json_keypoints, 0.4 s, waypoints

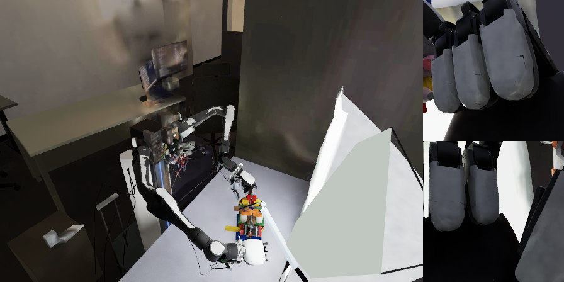R 566 -155 131, -36 78 -50, -92 -39 5, 47, tips 32 110 77, 35 38 82, 22 77 10, 38 76 -3, 52 74 -17. L 400 134 93, 29 -80 -53, 90 42 -15, 31, tips 32 -97 75, 33 -40 76, 21 -71 12, 35 -70 -1, 51 -70 -13. Camera 782 -809 1092, -45 72 -53, 85 53 0
{"right": {"points": [609.7, -249.5, 191.5, 596.9, -142.1, 129.6, 535.2, -168.6, 132.9], "thumb": [31.8, 110.4, 76.6], "index": [35.0, 38.0, 81.7], "middle": [22.3, 77.3, 9.7], "ring": [38.2, 75.7, -3.1], "little": [51.8, 74.1, -17.4]}, "left": {"points": [365.0, 230.3, 156.4, 422.3, 144.9, 89.7, 377.0, 123.6, 97.1], "thumb": [32.4, -96.7, 74.6], "index": [33.3, -39.9, 76.5], "middle": [21.2, -70.9, 11.6], "ring": [35.5, -69.9, -0.7], "little": [51.1, -69.6, -12.6]}}

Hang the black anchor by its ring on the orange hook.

{"right": {"points": [613.9, -261.0, 198.7, 604.5, -152.1, 137.0, 537.1, -181.0, 140.0], "thumb": [31.9, 109.8, 76.5], "index": [35.1, 38.6, 81.6], "middle": [22.3, 77.3, 9.8], "ring": [38.3, 75.7, -3.1]}, "left": {"points": [365.0, 230.2, 156.6, 424.4, 145.9, 89.3, 374.9, 122.6, 97.5], "thumb": [32.5, -96.0, 74.4], "ring": [35.5, -69.9, -0.6]}}
